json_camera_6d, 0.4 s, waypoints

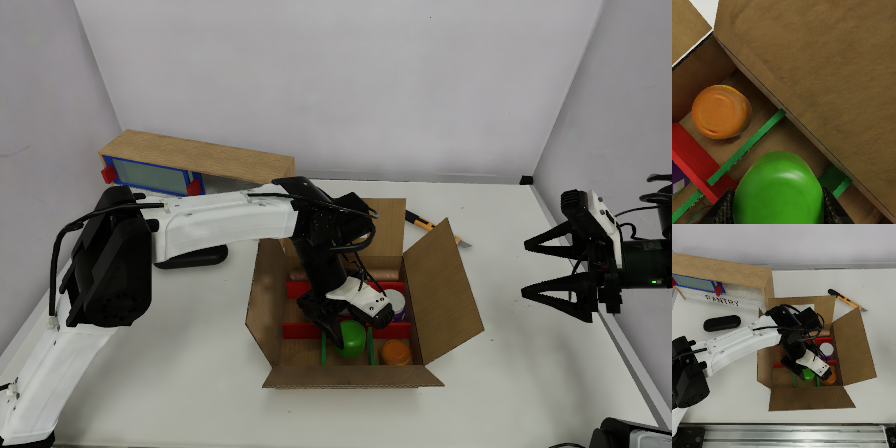R 261 57 546, -86 8 51, -35 63 -70, 85. L 22 176 673, 34 89 31, -69 46 -56, 51. Camera 678, 2 -74 -67
{"right": {"position": [0.261, 0.057, 0.546], "rotation": [0.378, 0.776, 0.505, -0.355, 0.625, -0.695], "gripper": 0.085}, "left": {"position": [0.022, 0.176, 0.673], "rotation": [0.637, 0.024, -0.770, -0.692, 0.458, -0.558], "gripper": 0.051}}

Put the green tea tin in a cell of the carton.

{"right": {"position": [0.261, 0.057, 0.546], "rotation": [0.378, 0.775, 0.507, -0.354, 0.627, -0.694], "gripper": 0.086}, "left": {"position": [0.024, 0.196, 0.693], "rotation": [0.622, 0.020, -0.783, -0.695, 0.474, -0.540], "gripper": 0.036}}
